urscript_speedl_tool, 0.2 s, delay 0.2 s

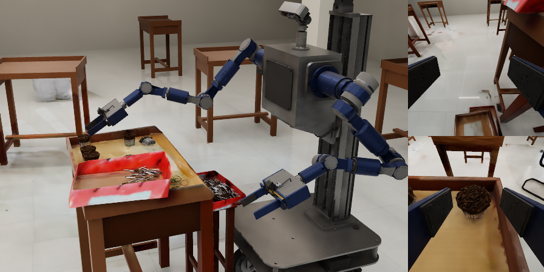R -493 681 1943, -79 54 -30, -35 0 94, 61. L 151 731 1340, -87 37 -33, -34 4 94, 86. Camera 759, 0 34 94, 100 0 0

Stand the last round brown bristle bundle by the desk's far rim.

speedl(in_tool([0.000, 0.000, 0.000, 0.00, 0.00, 0.00]), a=5) # right
rq_move(70) # right
speedl(in_tool([0.000, 0.000, 0.000, 0.00, 0.00, 0.00]), a=5) # left
rq_move(0) # left
